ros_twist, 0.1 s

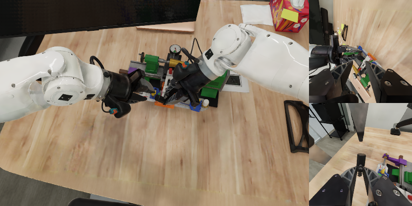R 407 -15 214, -30 62 -73, 92 38 -6, 12. L 389 48 273, 32 -61 -72, -30 66 -69, 34. Camera 81 -15 802, 47 6 -88, 13 -99 0

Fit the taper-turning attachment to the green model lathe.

right_twist: {linear: {x: 0.000, y: 0.000, z: 0.000}, angular: {x: 0.00, y: 0.00, z: 0.00}}
right_gripper: {position: 0.000}
left_twist: {linear: {x: 0.018, y: -0.044, z: -0.051}, angular: {x: 0.02, y: 0.05, z: 0.00}}
left_gripper: {position: 0.034}
